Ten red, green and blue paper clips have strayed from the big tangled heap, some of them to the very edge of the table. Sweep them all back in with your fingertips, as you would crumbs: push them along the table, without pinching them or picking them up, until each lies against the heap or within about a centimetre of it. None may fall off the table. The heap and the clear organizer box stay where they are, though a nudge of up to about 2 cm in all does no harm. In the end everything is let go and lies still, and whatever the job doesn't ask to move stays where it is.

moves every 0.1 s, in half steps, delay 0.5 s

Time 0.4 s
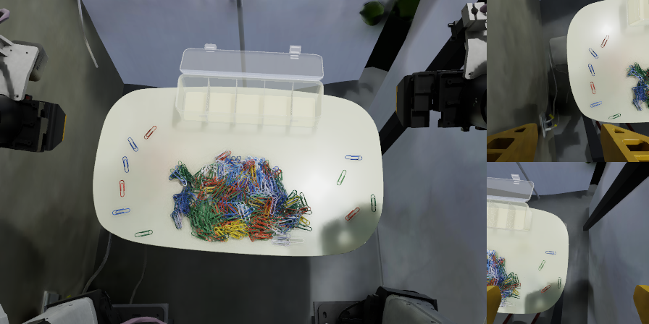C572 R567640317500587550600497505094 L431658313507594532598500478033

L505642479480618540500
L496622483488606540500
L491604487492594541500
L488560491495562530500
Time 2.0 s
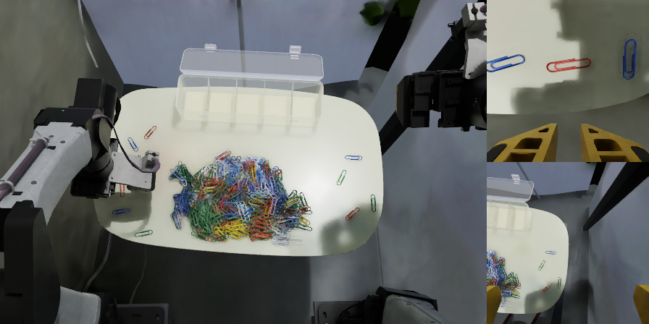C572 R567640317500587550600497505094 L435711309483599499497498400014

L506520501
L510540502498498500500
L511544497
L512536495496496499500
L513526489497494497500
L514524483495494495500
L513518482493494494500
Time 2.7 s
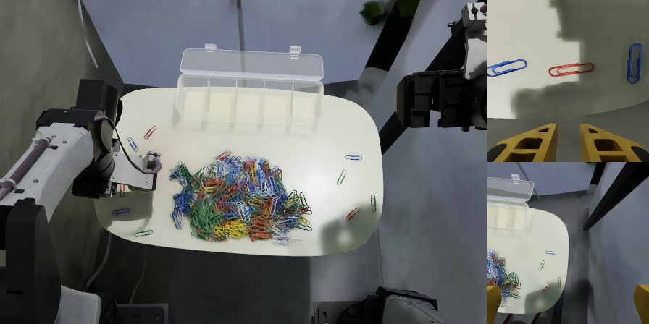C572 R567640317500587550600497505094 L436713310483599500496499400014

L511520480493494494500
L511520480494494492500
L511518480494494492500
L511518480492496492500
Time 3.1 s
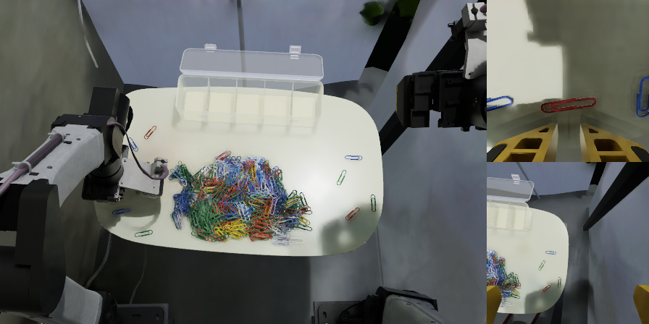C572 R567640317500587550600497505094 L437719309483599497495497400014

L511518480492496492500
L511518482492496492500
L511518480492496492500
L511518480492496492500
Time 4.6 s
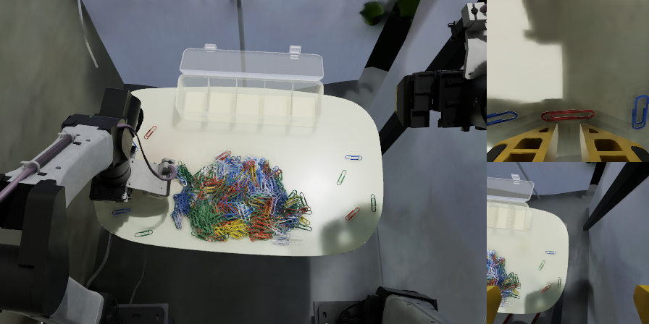C572 R567640317500587550600497505094 L441719309482598498494497400014

L560504484498496489500
L559504486495494488500
L558506481493492488500
L560508482491492487500
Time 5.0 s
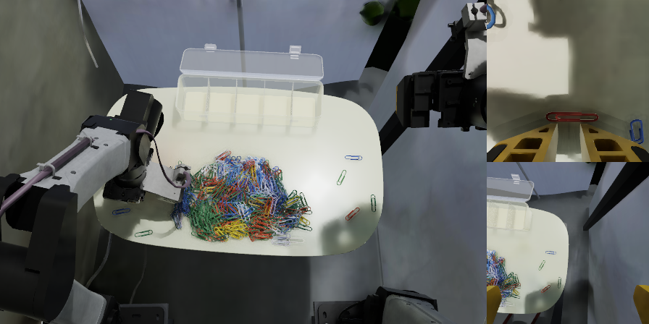C572 R567640317500587550600497505094 L448719310483598501483498402014

L562510480491496487500
L561510480489498487500
L547514477487496485500
L535516476485494484500
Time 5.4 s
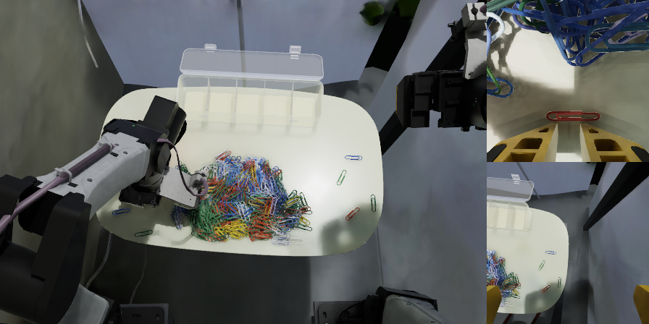C572 R567640317500587550600497505094 L455719308483598503479500402014

L529516474485494486500
L529516476485496486500
L529516476485496486500
L527516476485496484500
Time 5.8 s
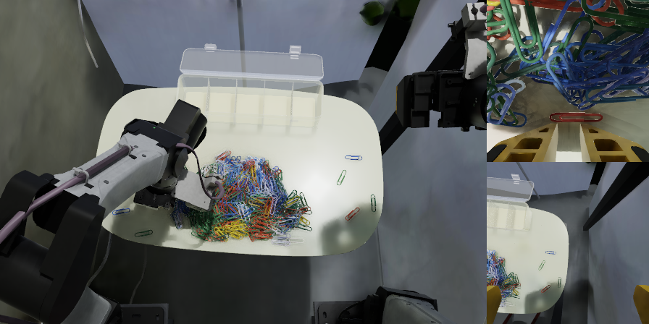C572 R567640317500587550600497505094 L460719308482598504478500402014

L527516476485498486500
L527516476485498486500
L527516476485498486500
L527516476485498484500
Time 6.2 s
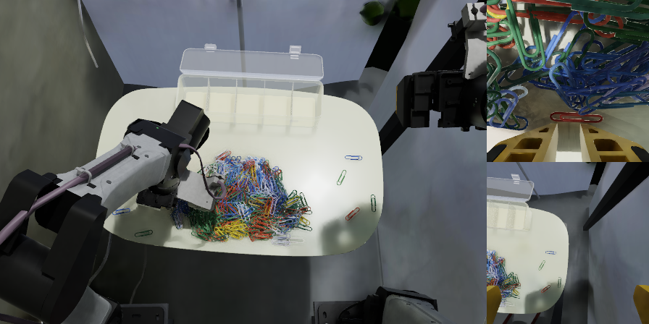C572 R567640317500587550600497505094 L461719308482598504479500402014

L513492497497498489500
L500466518508498494500
L498452518508498494500
L500436518508498492500
L485438562508506492500
L469446602506514493500
L453462641506522493500
L446480654503532495500
L446498645503536497500
L451508634503536497500
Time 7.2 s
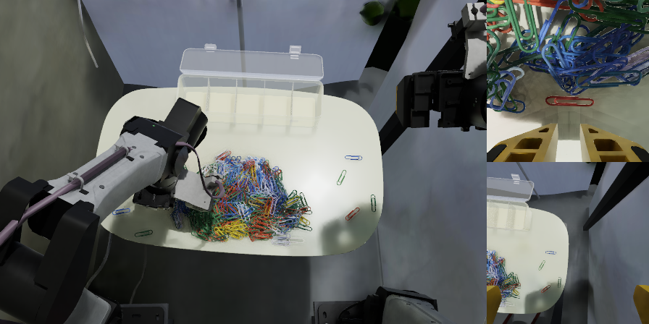C572 R567640317500587550600497505094 L460715308482598503479499402014

L479526579501528496500
L505538532499516496500
L517532498497508495500
L519530488495504495500
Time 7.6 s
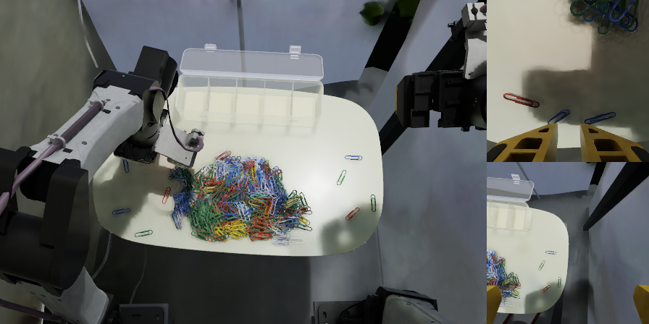C572 R567640317500587550600497505094 L452711329484598507472502404014

L515532479491502494500
L512534476487500493500
L509524482489500493500
L509524482491500494500
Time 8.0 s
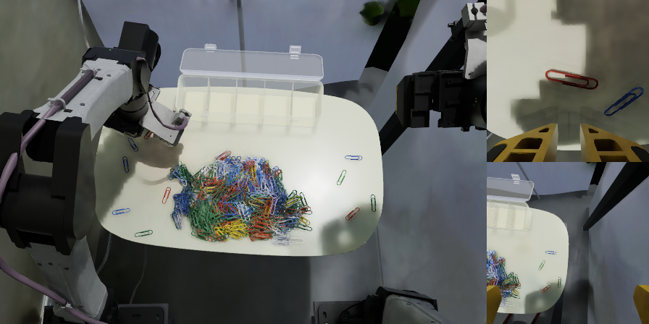C572 R567640317500587550600497505094 L447716341485598509461502408014

L508524483491500494500
L509524482491500494500
L509524482491500494500
L509524482491500494500
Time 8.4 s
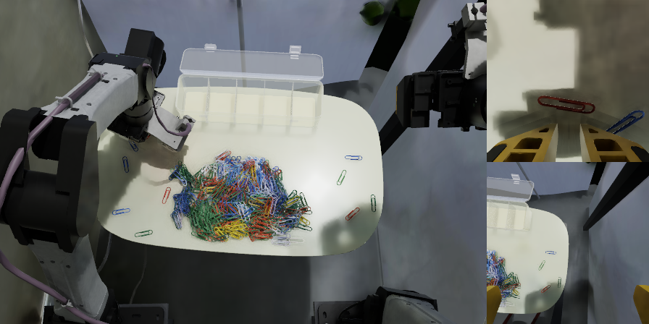C572 R567640317500587550600497505094 L449719340485599508460501408014

L509524482491500494500
L509524482491500494500
L520510484496498491500
L531496489501498488500
L538498480498498489500
L544498474497498489500
L547498475496496493500
L547498477495494495500
L549498475495494495500
L546496472495492495500
L544498474498488493500
L544498472500482492500
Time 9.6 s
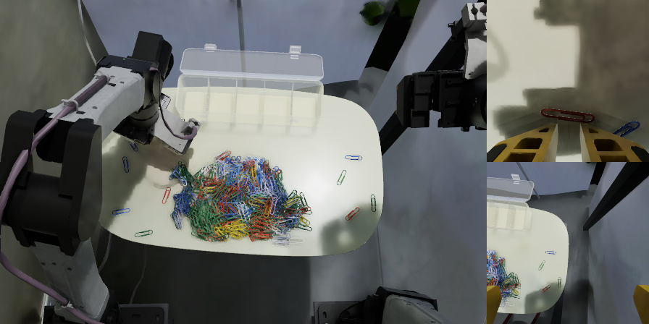C572 R567640317500587550600497505094 L452719339485598509458501409014

L545504474498480493500
L549508477494478492500
L537518474489482493500
L523526475485486492500
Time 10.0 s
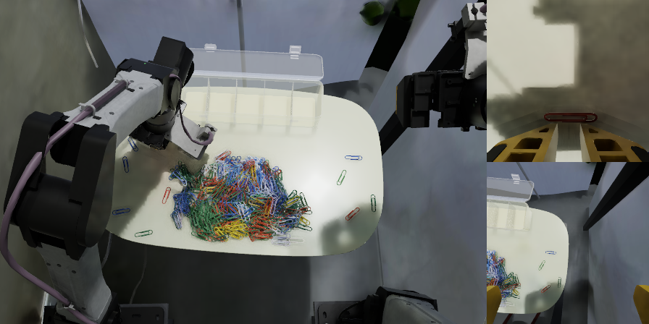C572 R567640317500587550600497505094 L459719336485599508458501409014

L516526477487490493500
L515526479488492491500
L516526477486494490500
L516526477485494492500
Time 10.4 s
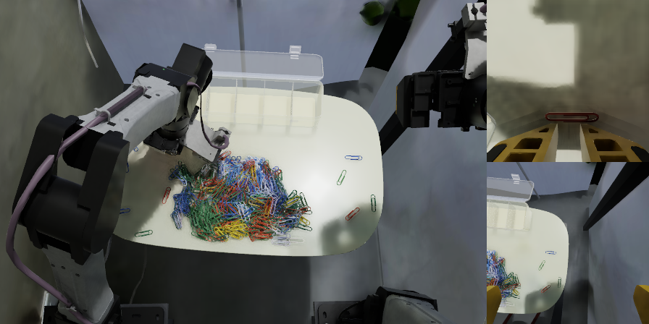C572 R567640317500587550600497505094 L465719333484598508463501407014

L516526477485496492500
L517526480486496490500
L518526478486496490500
L518526478486496490500
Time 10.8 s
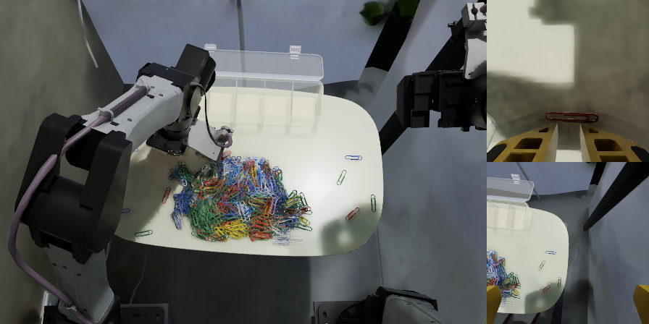C572 R567640317500587550600497505094 L465719333483598507466501406014

L523516483487498493500
L530504489489502493500
L541500483490520491500
L552498482490536489500
L557498477492548490500
L559500471495554488500
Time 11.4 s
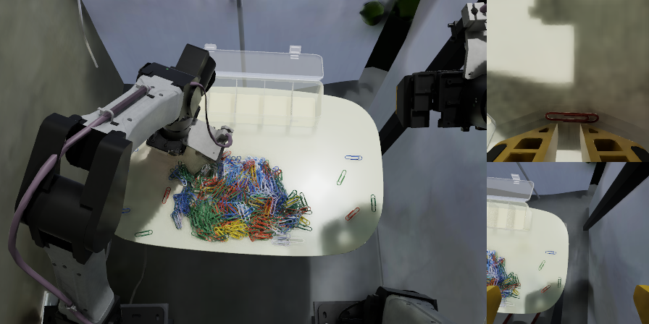C572 R567640317500587550600497505094 L465719333483598507467501406014

L557500462495542486500
L554502456495528486500
L550502455495516486500
L546504454493510486500
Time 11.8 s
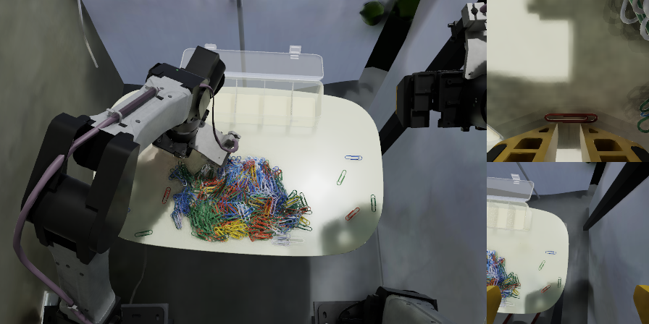C572 R567640317500587550600497505094 L469719332483598506457498410014

L531512456488504489500
L521522458484500490500
L513520464484498490500
L513520464486498490500
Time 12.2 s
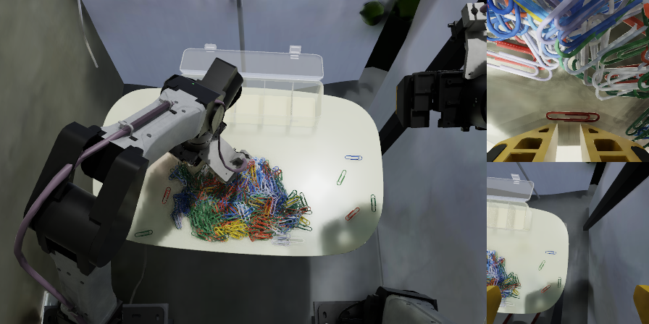C572 R567640317500587550600497505094 L476719329486599510440500420014

L513520464486498490500
L513520464484498490500
L513520464483498492500
L512520466483498492500
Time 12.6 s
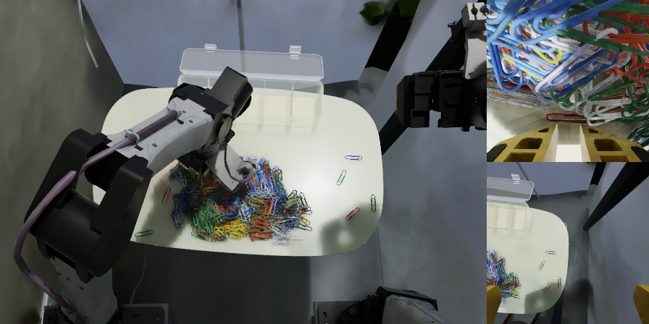C572 R567640317500587550600497505094 L479719326488599511437501423014

L512520466483498492500
L514520466484498490500
L508490494494498490500
L502462519504498491500
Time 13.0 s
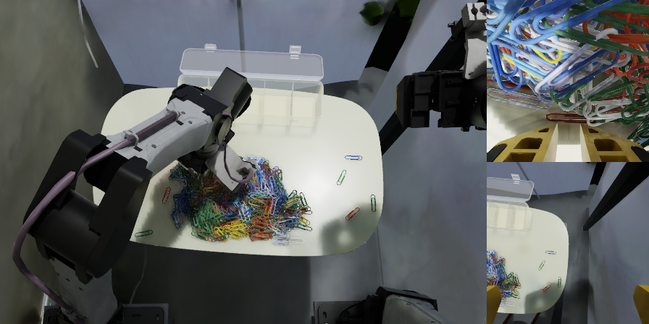C572 R567640317500587550600497505094 L479719326488599511437501423014

L499446520506496491500
L499432520506494491500
L461428515508470494500
L422434508509448496500
L385446499509422498500
L367458488508406500500
L362478483507398498500
L364490485509394498500
